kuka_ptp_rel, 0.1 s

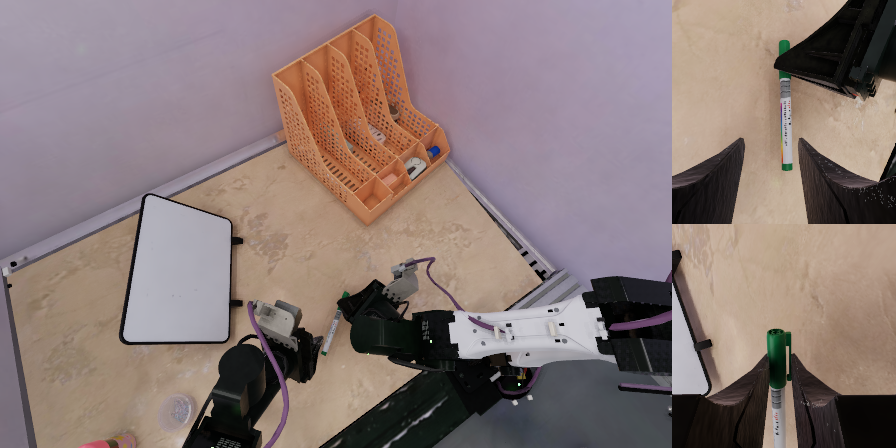R joints 56 78 29 -1 41 105, 250 -91 51, 80 2 -60, -53 -43 -73, 14. L joints -46 76 37 8 16 -7, 225 9 110, 38 -78 -50, -79 -55 26, 39. Camera 138 -2 740, 37 -22 -90, -53 -85 -1

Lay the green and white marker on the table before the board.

R: PTP_REL {A1 -0.03, A2 0.04, A3 -0.13, A4 0.21, A5 0.12, A6 -0.17}
R: GRIP(0.0)
L: GRIP(39.6)
